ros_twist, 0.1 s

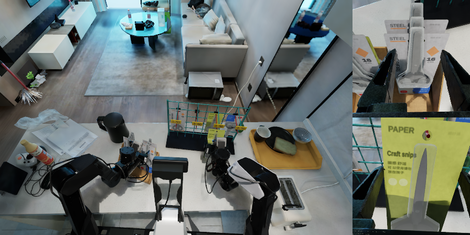R 431 -205 277, 97 -5 -22, -5 -100 0, 82. L 377 163 222, 82 -26 -51, -31 -95 0, 48. Camera -43 -19 1051, 62 2 -79, 6 -100 1

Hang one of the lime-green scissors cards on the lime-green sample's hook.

right_twist: {linear: {x: 0.025, y: 0.000, z: -0.011}, angular: {x: 0.00, y: 0.00, z: 0.00}}
right_gripper: {position: 0.042}
left_twist: {linear: {x: 0.012, y: -0.003, z: -0.010}, angular: {x: 0.01, y: 0.03, z: 0.00}}
left_gripper: {position: 0.048}
